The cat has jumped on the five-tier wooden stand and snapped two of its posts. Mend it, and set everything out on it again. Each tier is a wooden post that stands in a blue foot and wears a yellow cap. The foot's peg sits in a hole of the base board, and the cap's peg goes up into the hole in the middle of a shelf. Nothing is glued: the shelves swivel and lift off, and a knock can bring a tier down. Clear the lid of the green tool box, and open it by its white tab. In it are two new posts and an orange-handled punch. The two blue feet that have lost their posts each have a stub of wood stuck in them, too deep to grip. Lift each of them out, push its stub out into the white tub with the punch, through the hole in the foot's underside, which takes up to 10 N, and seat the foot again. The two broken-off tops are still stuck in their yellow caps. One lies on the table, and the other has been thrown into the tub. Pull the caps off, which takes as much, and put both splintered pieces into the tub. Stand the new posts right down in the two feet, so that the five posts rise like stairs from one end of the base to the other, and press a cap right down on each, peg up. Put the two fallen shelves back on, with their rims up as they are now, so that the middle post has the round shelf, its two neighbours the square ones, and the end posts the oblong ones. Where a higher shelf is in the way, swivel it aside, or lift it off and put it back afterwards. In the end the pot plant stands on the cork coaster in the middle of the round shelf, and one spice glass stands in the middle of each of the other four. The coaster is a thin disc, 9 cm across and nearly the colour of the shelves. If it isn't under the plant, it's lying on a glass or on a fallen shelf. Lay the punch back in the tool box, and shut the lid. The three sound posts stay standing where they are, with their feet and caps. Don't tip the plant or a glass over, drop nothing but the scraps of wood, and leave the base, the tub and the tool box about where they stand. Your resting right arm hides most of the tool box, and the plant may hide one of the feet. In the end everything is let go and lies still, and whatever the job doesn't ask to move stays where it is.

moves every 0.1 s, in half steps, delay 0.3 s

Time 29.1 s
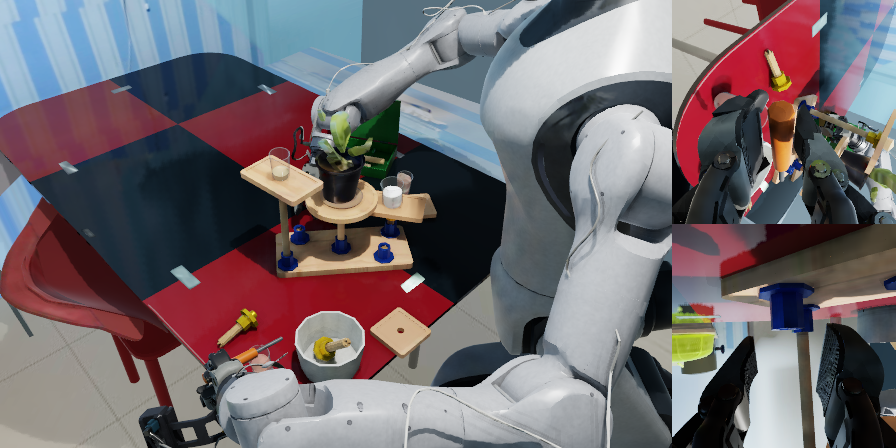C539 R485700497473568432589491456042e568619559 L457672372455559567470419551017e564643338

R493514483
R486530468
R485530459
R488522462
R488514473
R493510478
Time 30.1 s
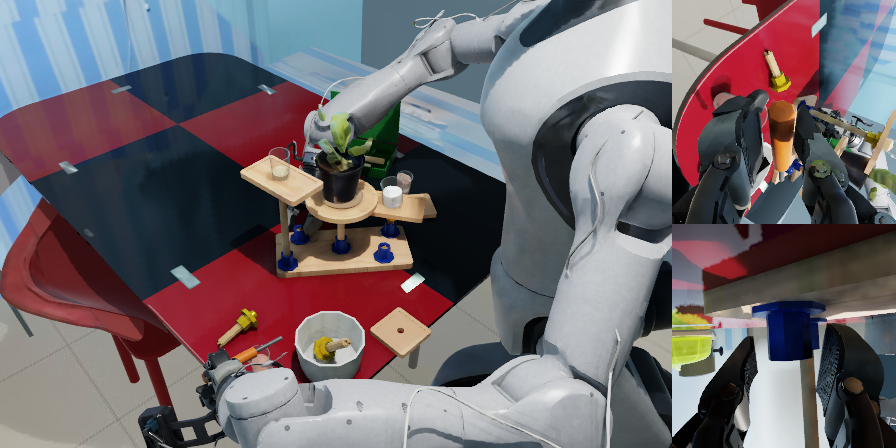C539 R480706488473567431589491456042e563623555 L457672371455559567470419551017e563643338

R503502499501500498470
R502502501500500500471
R500492500500500500471
R500482500500500500471
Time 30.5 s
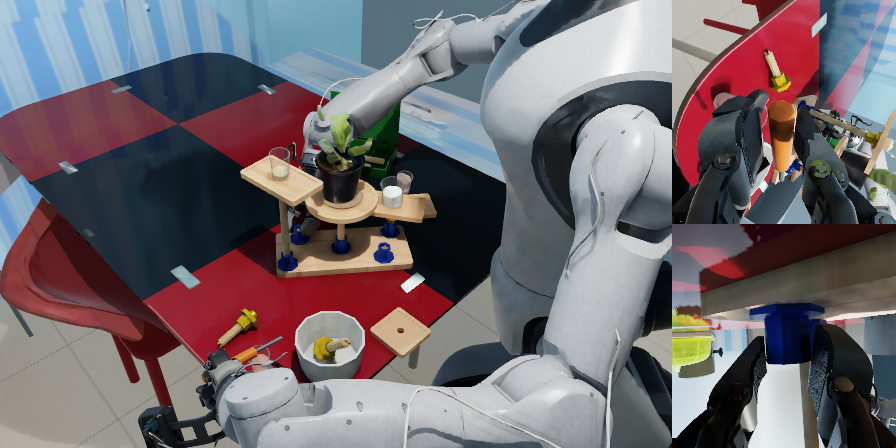C539 R480706488473568431589491456029e563623554 L457672371455559567470419551017e563643338

R505476515
R513474530
R520480547
R519480553
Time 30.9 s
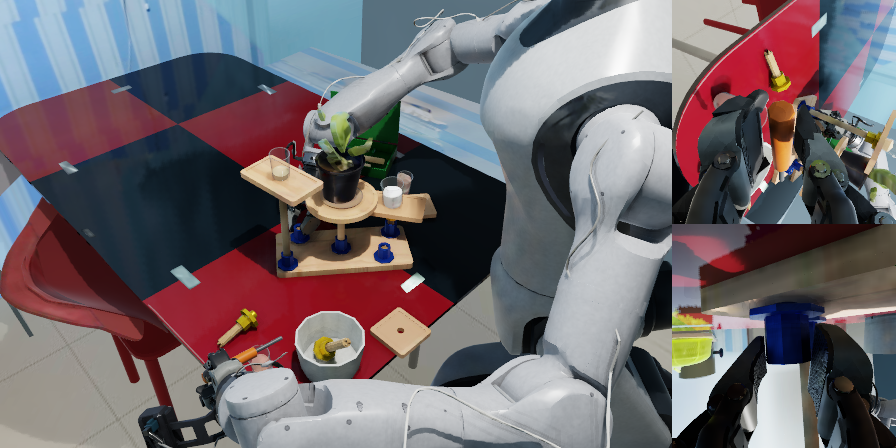C539 R481705488473568432589491456029e563622555 L457672371455559567470419551017e563643338

R510486533
R502492513
R499494496
R498494495
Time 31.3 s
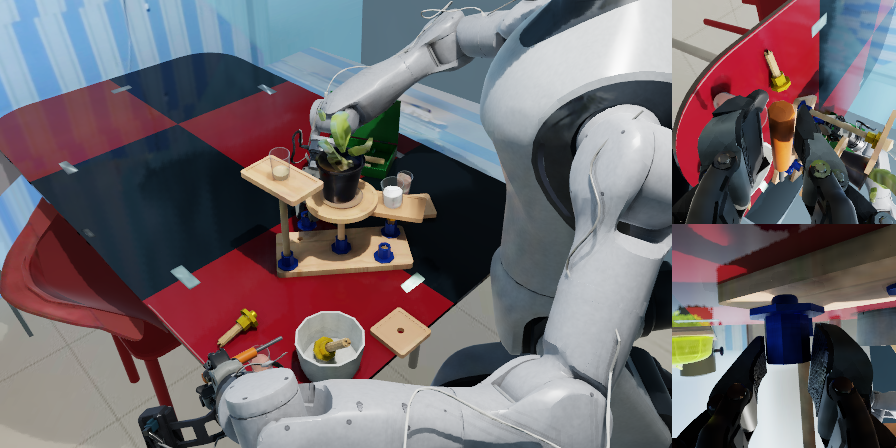C539 R484702497473568432589490456029e568619559 L457672371455559567470419551017e563643338

R497494497
R497494497
R499496497
hold
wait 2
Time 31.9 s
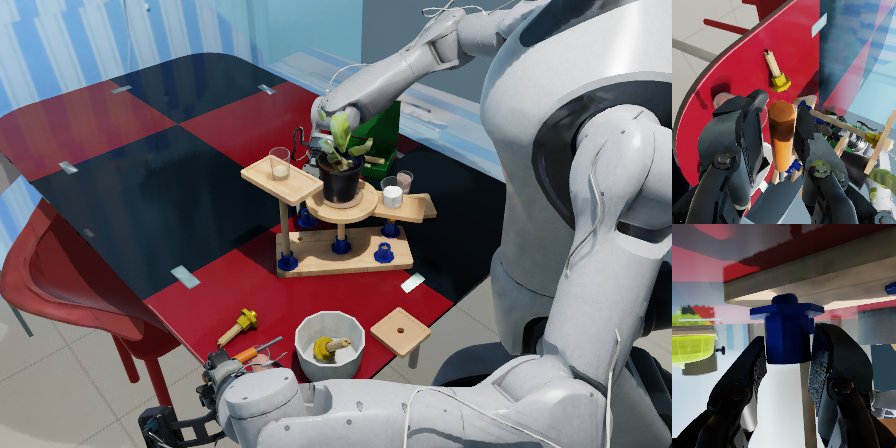C539 R484701498473568432589491456029e569618560 L457672371455559567470419551017e563643338

hold
R514486520504500514490 L500496530493510502490
R527472539507500530490 L502492560487520506490
R555458562514498545490 L514494558492516506490
R573450570519496555490 L523502538497508503490
R589442561523494557490 L517506517e515496486
R596442553526492554490 L508502507e508490484
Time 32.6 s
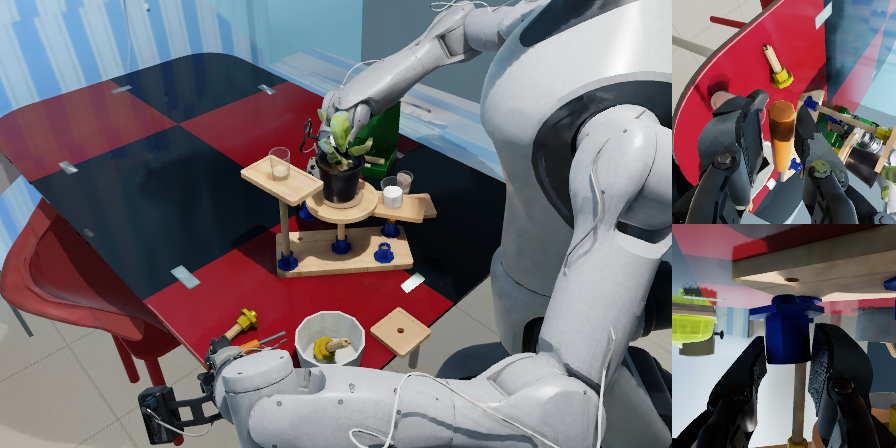C539 R487697502463565434590507456029e576614563 L457672378458562567475422557017e562642338

R598430534529484550490
R596422527532480547490
R589410512533472544490
R584406502533466539490
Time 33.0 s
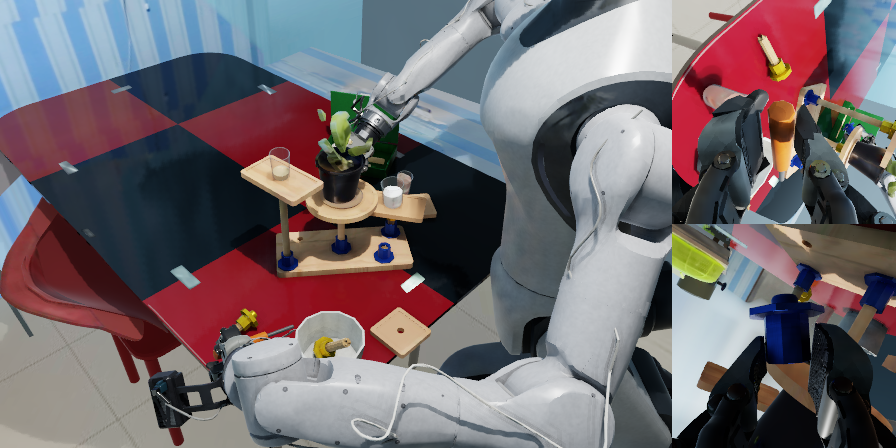C539 R501683512441554440580551467029e597598570 L460672381459562567477422558017e564642336

R570400493534460537490e560400468
R560398487535458533490e552404461 Le500490487
R549406475534454529490 Le501488485
R541410468532452528490
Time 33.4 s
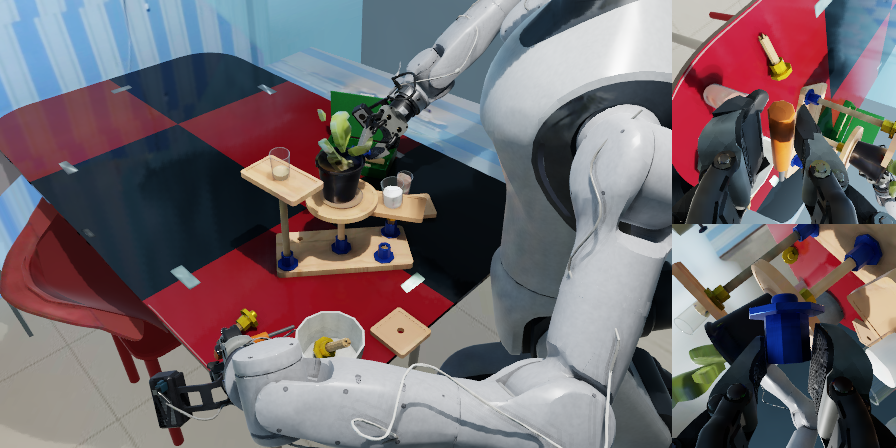C539 R518665512438548437562578499029e614580567 L460672381459562567477422558017e564642336

R528414461533450526490
R522420457536450525490
R512428449534450525490
R507436443534448525490
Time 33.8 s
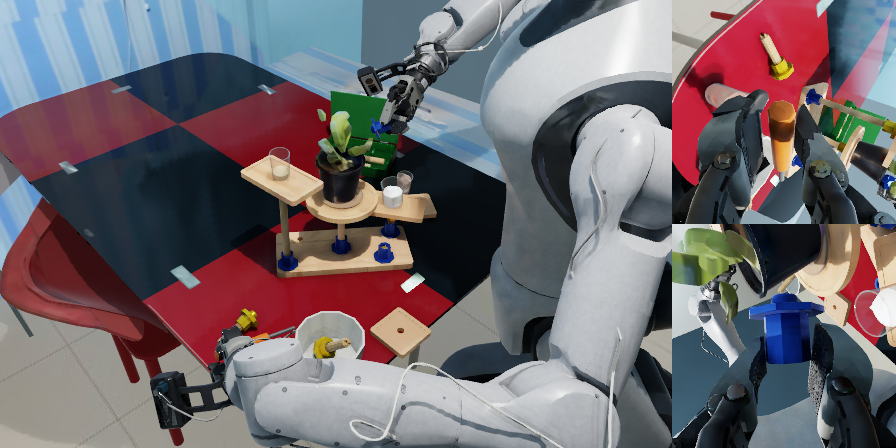C539 R529644505454553429536585540029e623567560 L460673381460562567477422558017e564641335

R501448437531446528490
R497456431527446531490
R492470425525446532490e433546540
R490480420524446534490e412564545
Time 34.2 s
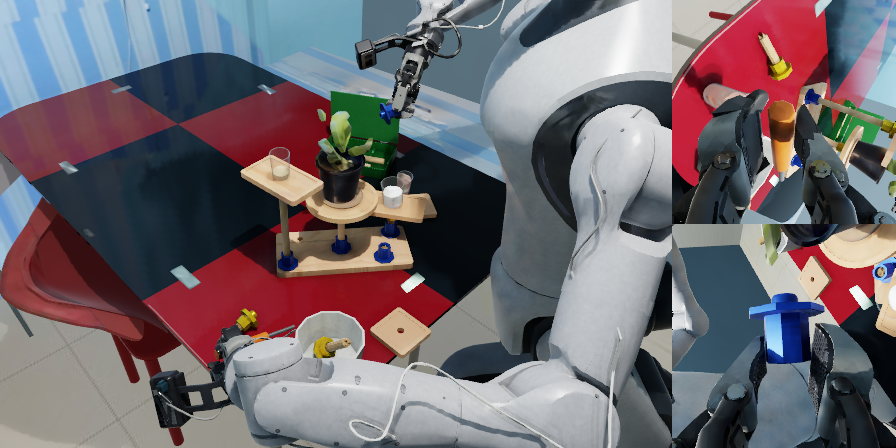C539 R532633496469563429507576564029e623566559 L460672381459562567477422558017e564641335

R487498415519448536490 Le500492489
R485506410516448539490 Le500490489
R485520404511448540490
R484524395506448542490
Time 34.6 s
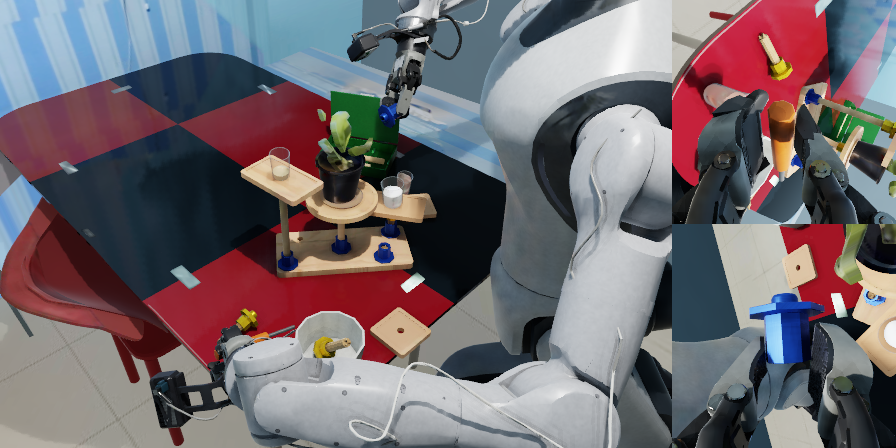C539 R530629483480572434465558574029e610578566 L460672381459562567477422558017e564640334

R483542386503454541490
R482556383504458544490
R483574386499476534490
R484582388493492525490
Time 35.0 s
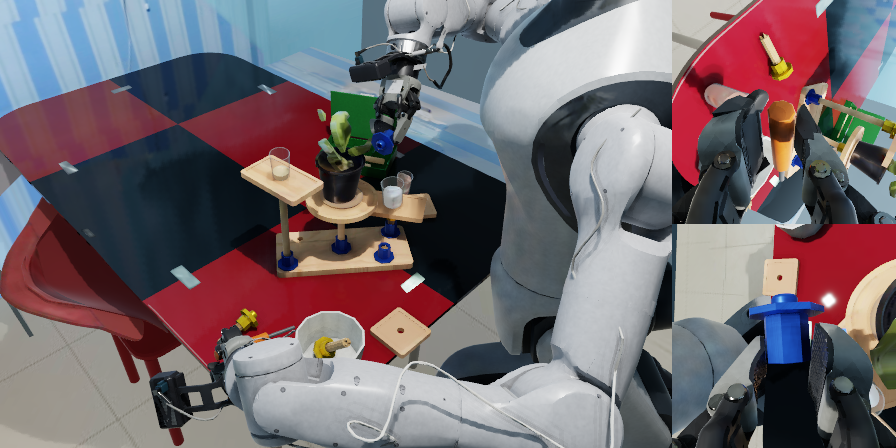C539 R525636467480575437428532561029e586610567 L460672381459562567477422558017e564639333

R485592393490506518490
R481596396489516513490e495598424
R479598397490520511490e499600411
R476594392488522511490
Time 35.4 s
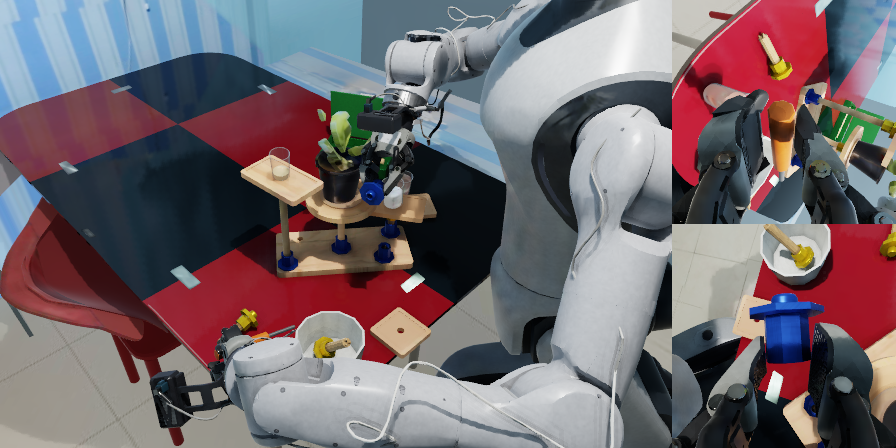C539 R519650446467568435416510553029e574629555 L460672381460562567477422558017e564639333

R466588393491526507490
R457584392494530506490
R446566394495532502490
R443554395496530499490
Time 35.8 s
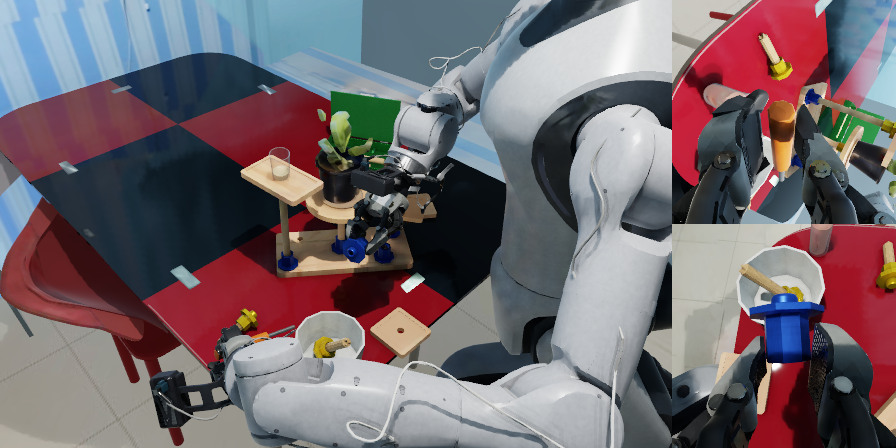C539 R509670425447559440427504568029e572648536 L460672381459562567477422558017e564639333

R449532416496524499490e489530380
R459520435499518497490e495518405
R480510467499510497490
R495500485
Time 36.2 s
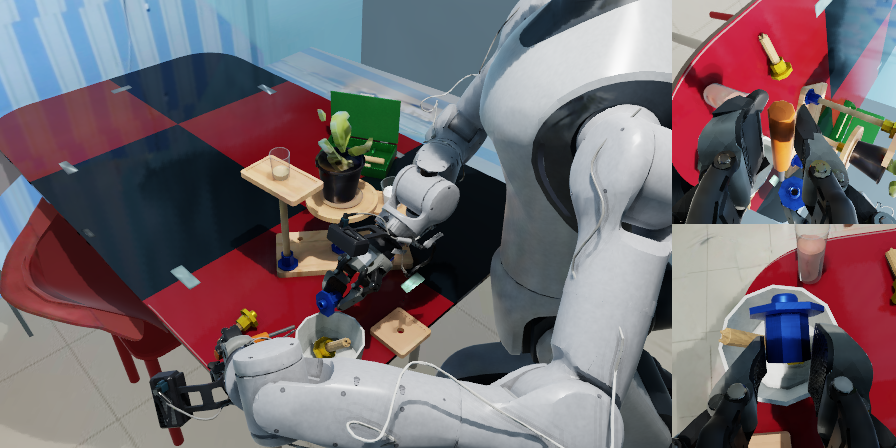C539 R499681410435557450442505581029e569657516 L460672381459562567477422558017e564639333

hold
hold
hold
L509502505
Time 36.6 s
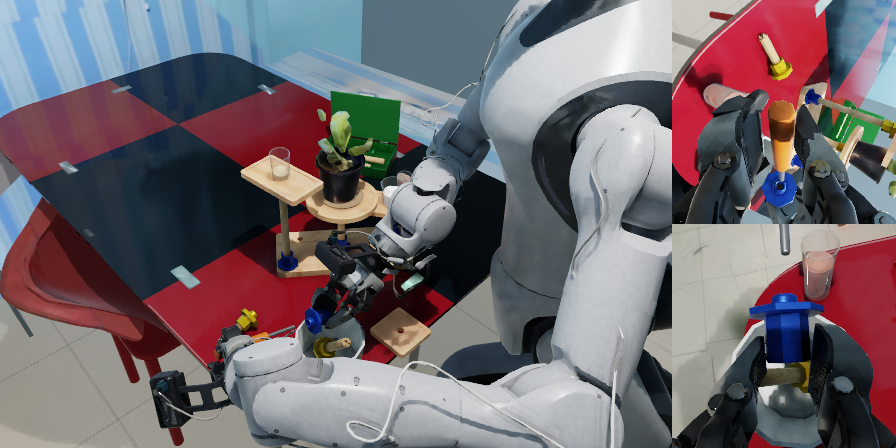C539 R495683404433558454447506585029e568659506 L460672381459562567477422558017e564639333

L516504510
L520506509499500502490
L516504508
L514504507
L513504507
L508502503
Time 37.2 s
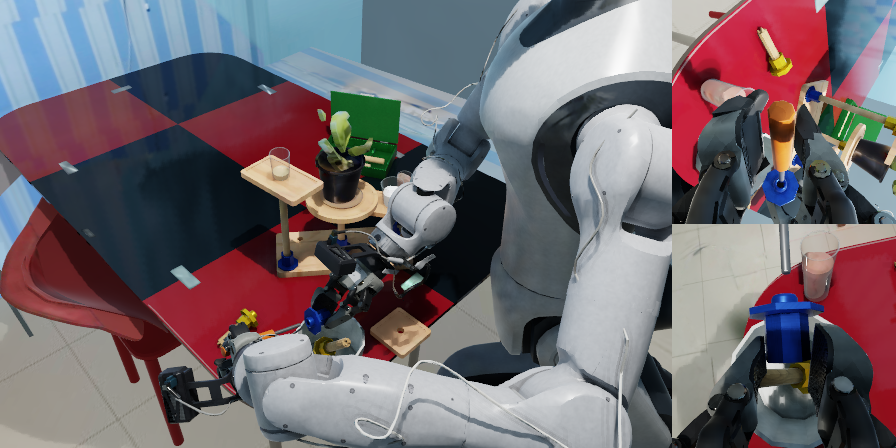C539 R495682404433558454447506585029e568659506 L463673383459562567478422559017e567640333

hold
hold
hold
hold
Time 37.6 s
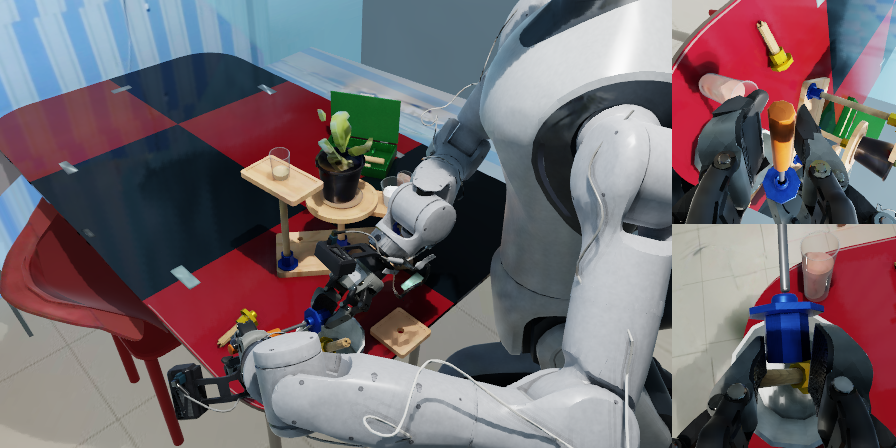C539 R495682404433558454447506585029e568659506 L465673384459562567479422559017e569641332

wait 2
L504500501
L507500505
L508502507
L510502508
L517504512
L522506516
